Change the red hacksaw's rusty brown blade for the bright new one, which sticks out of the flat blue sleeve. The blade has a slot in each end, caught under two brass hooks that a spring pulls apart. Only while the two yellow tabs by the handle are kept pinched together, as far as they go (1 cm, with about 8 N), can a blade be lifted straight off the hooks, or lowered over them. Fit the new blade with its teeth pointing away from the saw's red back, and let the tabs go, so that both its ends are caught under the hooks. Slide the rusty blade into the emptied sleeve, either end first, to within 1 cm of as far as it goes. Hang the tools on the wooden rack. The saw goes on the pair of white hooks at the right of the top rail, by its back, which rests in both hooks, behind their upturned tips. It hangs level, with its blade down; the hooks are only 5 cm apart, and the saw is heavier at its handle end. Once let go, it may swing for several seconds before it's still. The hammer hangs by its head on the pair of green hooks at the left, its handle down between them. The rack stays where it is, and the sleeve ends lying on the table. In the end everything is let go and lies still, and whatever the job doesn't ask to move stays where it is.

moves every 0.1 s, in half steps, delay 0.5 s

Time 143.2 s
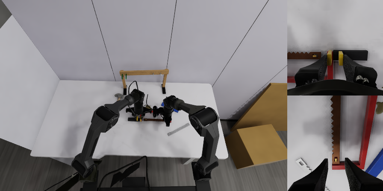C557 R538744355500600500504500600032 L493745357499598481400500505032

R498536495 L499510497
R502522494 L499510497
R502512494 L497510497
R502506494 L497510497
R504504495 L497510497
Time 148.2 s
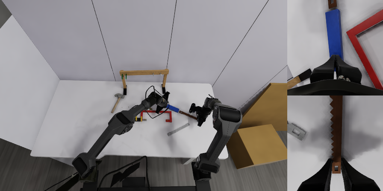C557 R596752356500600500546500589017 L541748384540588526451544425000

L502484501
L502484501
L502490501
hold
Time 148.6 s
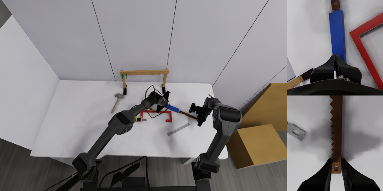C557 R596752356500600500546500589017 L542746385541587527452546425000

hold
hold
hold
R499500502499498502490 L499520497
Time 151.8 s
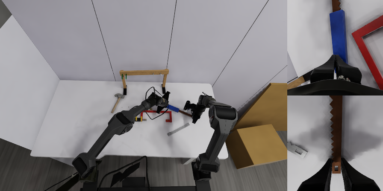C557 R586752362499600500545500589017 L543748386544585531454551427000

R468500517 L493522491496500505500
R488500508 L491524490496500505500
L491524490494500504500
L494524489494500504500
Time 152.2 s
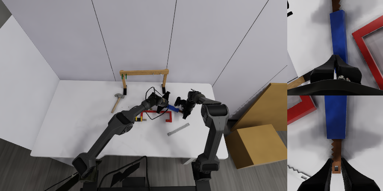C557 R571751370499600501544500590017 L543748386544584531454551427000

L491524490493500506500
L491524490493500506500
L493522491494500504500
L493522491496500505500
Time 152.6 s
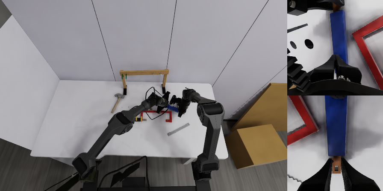C557 R567752371499600500545500589017 L543748386544584531454551427000

L493522491496500505500
R500500500501500503517 L493522491494500504500
R500500500501500503517 L493522491494500504500
R500500500500500500513 L493522491494500504500
L493522491494500504500
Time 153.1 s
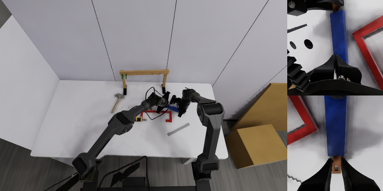C557 R567751372500600500544500590017 L543748386544584531454551427000

L493522491494500504500
L493522491493500506500
L493522491494500504500
R497474497502506501500 L491492490496500505500
R497446492502512501500 L490462492496500505500
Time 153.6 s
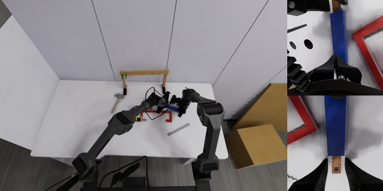C557 R567751372500600500544500590033 L543748386544584532454551427000

R485444473501544503500 L461438479493514512514
R476458452499572502500 L434416466491530518510
R468480438497592503500 L413416460491548522517
R468492434497598503500 L406422461494556521510
R468496438499600502500 L400440459494560521517
R470496444502598501500 L398454454494562521513
R471496448504598501500 L397460452492564521518
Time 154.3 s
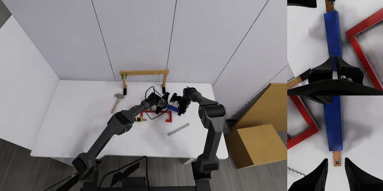C557 R565744369499600502560499580033 L538746380538590522444541428011

R470496450504596501500 L399460450492564521513
R470498450504596501500 L397458452491564522518
R470498450504594501500 L396460453493564523513
R472498451502594501500 L401466462496560522515
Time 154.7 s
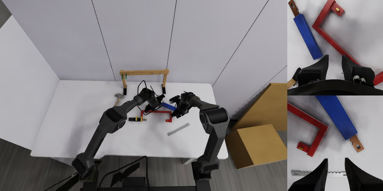C557 R559743357500600498593501536033 L521741372528596503419526448032

R472496451502592501500 L409472469497554520509
R472496451502592501500 L441484486497534514505
R473498449504592501500 L470494501499518508500
R474498451504586501500 L489490511501506503500
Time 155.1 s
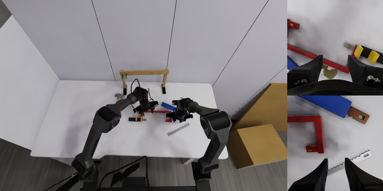C557 R554743348500600499598500482033 L504739361513598486403510480056

R477500455502582501500 L495488513
R484506470502558501500 L498482516
R490514481502538501500 L501478520507500498500
R497512492502516501500 L501478520508498497500
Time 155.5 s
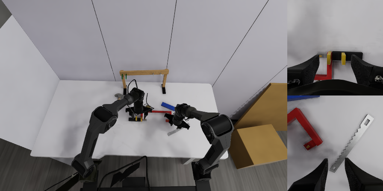C557 R550743340500600498580499441033 L493740355500598479400500503065

R499508497502506501500 L501478520508498497500
R501506498 L501482515505498498500
R501506496 L502482511
R501506496 L502486507
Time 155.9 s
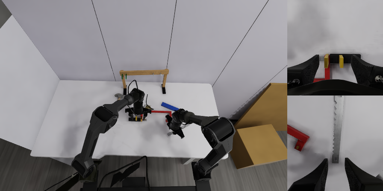C557 R546744333500600499547499412033 L492741354497597477400498504065

R501504496 L501490503
R501504496 L502496501
R503502499
hold
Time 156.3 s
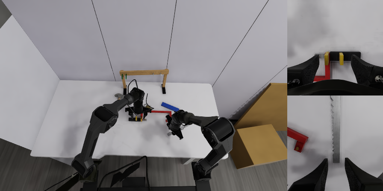C557 R546744334500600500545500411033 L492740356498598479400499504065

hold
hold
R499520502 L499520502
R497540501 L500540504501502498500
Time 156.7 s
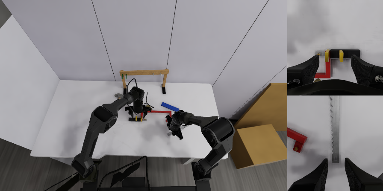C557 R546744333500600500545500411033 L492739357498598480400499504065

R497544501 L503550503
R497538501 L504558501
R499522504 L501546496
R499510504 L500532496
L500522496
L499520497
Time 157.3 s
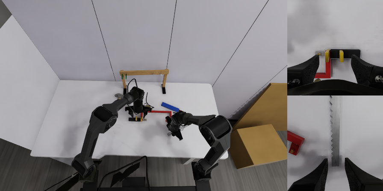C557 R546749333500600499545499411033 L492741357499598480400500504065

L500520496497500501460
L500516496498500499460
L499510497498498499473
L499506497498500499492
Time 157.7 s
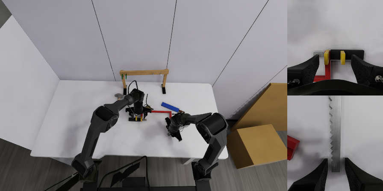C557 R546752333500600499545499411033 L493744357499598481400500505065

L500506496498500499493
L500506496497500501493
L500506496
L500506496
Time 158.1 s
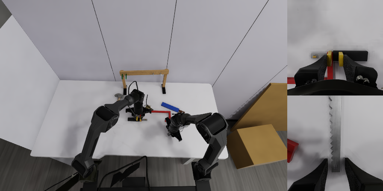C557 R546752333500600499545499411033 L493745357499598480400500505032

L499506497
L499506497
L499504497
L499504497
L499504497
L501504498
L499504497
R499502502500500500467 L499504497
R499502502500500500467 L501504498
R499502502500500500481 L499504497
R499500502502500501483 L499504497
R499500502502500501483 L499504497
R500500500500500500483 L499504497
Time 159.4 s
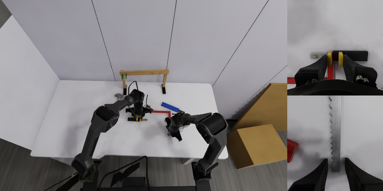C557 R546752333500600499545499411026 L493746357499598480400500505032

R499474502500496500490 L499504497
R497448501500492500490 L499504497
R495442513502460501490 L499504497
R491448522500430500490 L499504497
R487464527500408500490 L501504498
R485474528500400500490 L501504498
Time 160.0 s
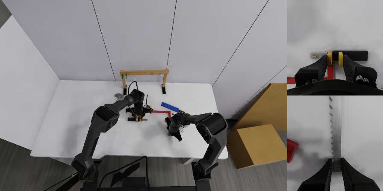C557 R546752333500600500545499411017 L493746357499598480400500505032

R487482529500398500490 L501504498
R487488529498398499490 L501504498
R487492527499398497490 L501504498
R487492527498398499490 L501504498
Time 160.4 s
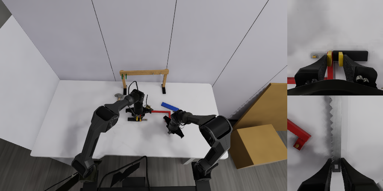C557 R544745336501600501571500429017 L493746357499598480400500505032

R487492527498398499490 L501504498
R487490529498398499490 L501504498
R487490529500398500490 L501504498
R487490529500398500490 L501504498
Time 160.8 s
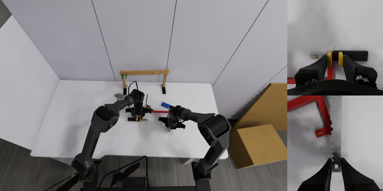C557 R542743340500600501598500480017 L493746357499598480400500505032

R487492529500398500490 L501504498
R487492529498398499490 L501504498
R485490528498398499490 L500504500
R485490528498400499490 L501504498
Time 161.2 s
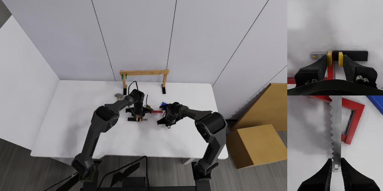C557 R540743345500600501593499537017 L493746357499598480400500505032

R487492527500406500490 L501504498
R488496525500414500490 L501504498
R493510519499440502490 L501504498
R497522514499464502490 L501504498
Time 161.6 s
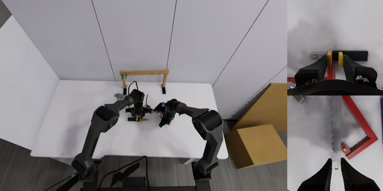C557 R538743350500600501557499582017 L493746357499598480400500505032

R498522510499484502490 L501504498
R498516510501494503490 L501504498
R498506510 L501504498
R497500507 L501504498
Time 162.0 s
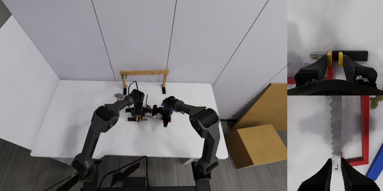C557 R537743354500600501511499599017 L493746357499598480400500505032

R498498506 L501504498
R499496504 L501504498
R499496504 L501504498
R499496504 L501504498
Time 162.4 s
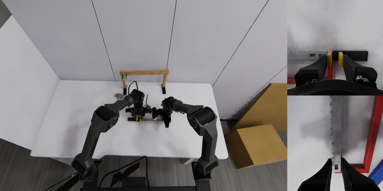C557 R537747354501600499504501600017 L493746357499598480400500505032

R499498504 L501504498
R499498504 L501504498
R499498504 L501504498
L501504498
L501504498
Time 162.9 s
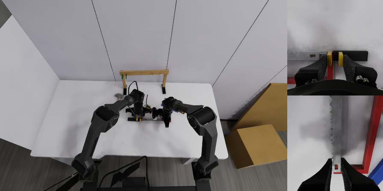C557 R537747354501600500504500600017 L493746357499598480400500505032

L501504498
L501504498
L501504498
R497500501 L501504498
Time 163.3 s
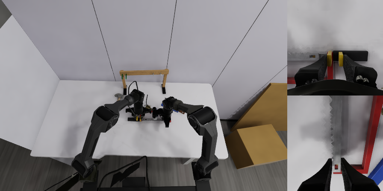C557 R537747354500600500504500600017 L493746357499598480400500505032

R497502503 L501504498
R497502503 L501504498
L500504500
L501504498
L501504498
R499506497 L501504498
R501510498 L501504498
R502510494 L501504498
R503508493 L501504498
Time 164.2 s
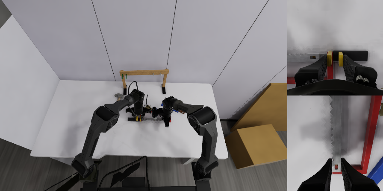C557 R537747355500600500504500600017 L493746357499598480400500505032

R504506489 L501504498
R506506490 L501504498
R502508494 L501504498
R500510500 L501504498
R500510500 L501504498
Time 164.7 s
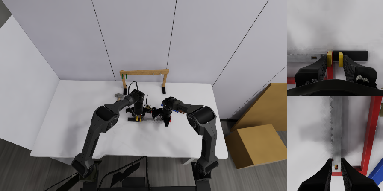C557 R536748355499600501504499600017 L493746357499598480400500505032

R501508498 L501504498
R501504498 L501504498
L501504498
L500504500
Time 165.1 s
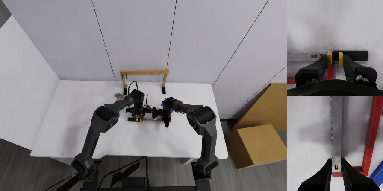C557 R537749355499600501504499600017 L493746357499598480400500505032

L501504498
L501504498
L501504498
L501504498
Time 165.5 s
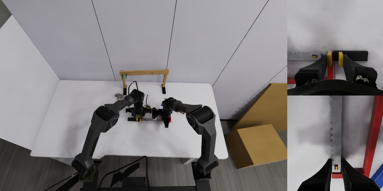C557 R536750355500600500504500600017 L493746357499598480400500505032

L501504498
R501502498499500497517 L501504498
R500502500499500497517 L501504498
R500500500501500498514 L501504498
R499498502 L500504500
L501504498
L501504498
L501504498
L501504498500500500514
L501504498500500500507
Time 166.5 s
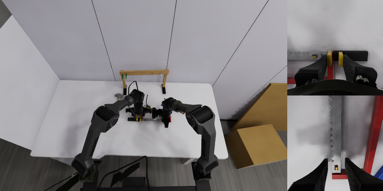C557 R536750355500600500505500600033 L493746357499598480400500505032

L501504498
L503504497
L501504498
hold
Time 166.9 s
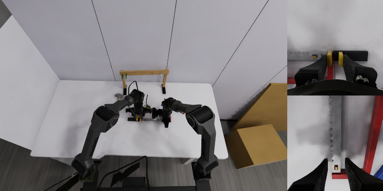C557 R537750355500600500504500600033 L492746357499598480400500505037

hold
R503474497 L501502498500500500518
R503450497497500501500 L501504498500500500518
R537448497496510500500 L501472498503500499509
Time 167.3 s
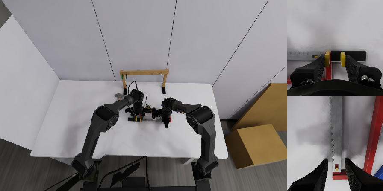C557 R537750355500600500504500600033 L492746357499598480400500504041

R574458496494522498500 L503430503508498495500
R569480503493550495500 L475408525516506491500
R547496505490574494500 L443400542523512492500
R521502506487592495500 L404432559524520494495
R510504513487598495500 L381462576524524499495
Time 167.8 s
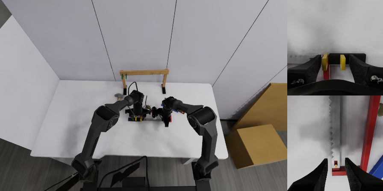C557 R537745355500600501505499600033 L491748356498598478400499504058

R508508512485600494500 L374486582523526500493
R508508512485602494500 L373494584523526500500
R507508509485602494500 L378494582523526500495
R507508509485602494500 L379494580523526500500
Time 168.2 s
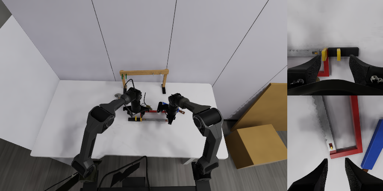C557 R545741357502600499538501593033 L485737359501599485400503509056

R505508508487596495500 L398496570522522500500
R505508508487590495500 L412500561519520501500
R504506506489576496500 L444506540515512501500
R502506505488562498500 L469514525510508502500
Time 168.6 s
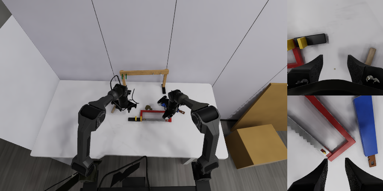C557 R546742360503600492581502559033 L465740371501600493403502523048

R502506501492538499500 L486508514506504502500
R503506497494520500500 L494498510
R502504494496510500500 L494490510
R502504494496506500500 L494486510
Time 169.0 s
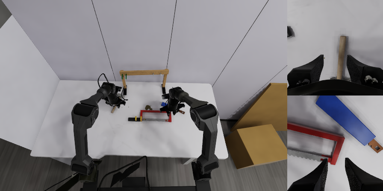C557 R546743362501599487599501513033 L450742380501600502405501533047

R502504494496504500500 L494486510
R502504494496504500500 L494486510
R502504494 L496486511
R501504496 L496486509
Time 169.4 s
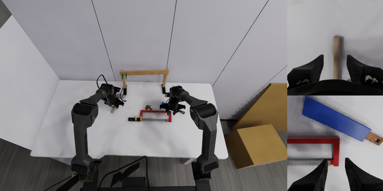C557 R546743363500599485600500498033 L449745380501600502406500534047

L499488508
L500488506
L500490506
L500492504
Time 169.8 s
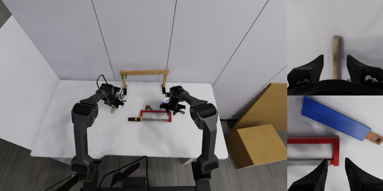C557 R546743363499599484600500496033 L449745380500600502406500534047

L499496502
hold
hold
hold
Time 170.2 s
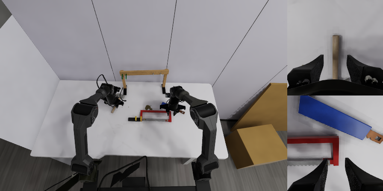C557 R547743362500599483600500496033 L449744381500600503406499534047

L501516498
L501530496498498499500
L501540498
L500552494
L500552489
L498548489
L498536489
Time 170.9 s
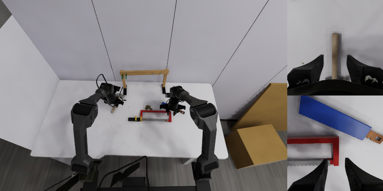C557 R546743362499599483600500495033 L449743382501600505406499534047

L498526489
L498520489
L498520489
L500520489
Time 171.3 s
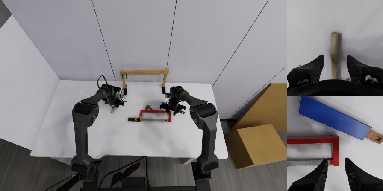C557 R546743362499599483600500495033 L449748383501600505406499534047

L500520489
L500516489
L500510494
L501504496
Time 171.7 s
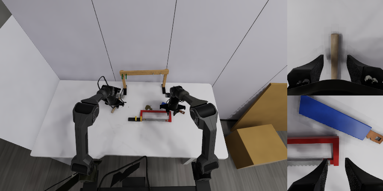C557 R546743362499599483600500495033 L449749383501600506406499534047

hold
hold
hold
L500500500500500500460
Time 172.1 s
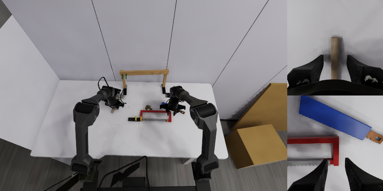C557 R546743362499599483600500495033 L449751381500600504406499534047

L500500500500500500460
L500500500500500500469
L500500500500500500486
L500500500500500500486
L500500500500500500486
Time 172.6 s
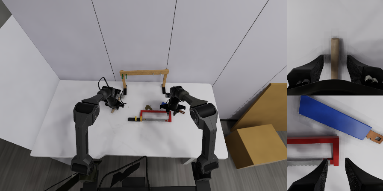C557 R546743362499599483600500495033 L449751381500600503406499534039

L496482483503498499490
L493462467
R501518498499498502500 L509448454520494488490
R501536498 L529436458541490477490
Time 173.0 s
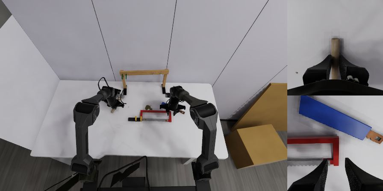C557 R546743362499599483600500495033 L449751381500600503406499534015

R502546501 L545440479561484470490
R500548500 L555444497570484469490
R499532502 L559442520577484474490
R499516502 L555436534580484477490
R499508502 L553430552582482482490
